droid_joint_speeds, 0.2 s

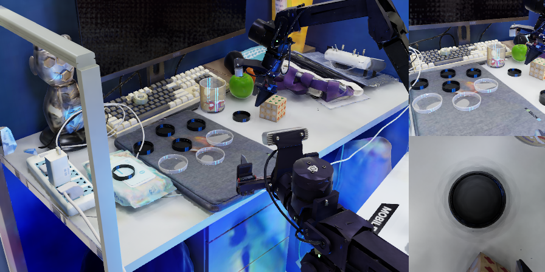R joints 4 126 109 -55 -11 -32, 499 -239 73, 25 20 -95, 61 -79 -1, 67. L joints -19 3 2 3 15 2, 214 183 198, 83 -56 1, -56 -83 -1, 88. Camera -198 897 725, 53 -68 -51, -79 -62 0

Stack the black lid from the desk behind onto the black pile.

[-0.03, 0.10, 0.10, -0.02, -0.02, -0.05, 0.25, 0.00, 0.00, 0.00, 0.00, 0.00, 0.00, 0.00]
